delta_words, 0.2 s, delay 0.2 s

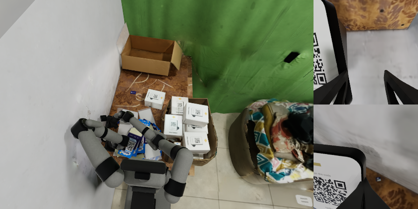R -356 1163 478, -67 59 -44, -43 17 88, 0. L -332 1153 345, -63 77 4, -10 -3 -99, 48. Camera 1298, 2 86 51, 100 -2 0

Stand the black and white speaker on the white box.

R left 1 up 6 near 10 tipnear 1 ccw 2 L right 1 up 7 away 13 tipaway 2 cw 1 open 1
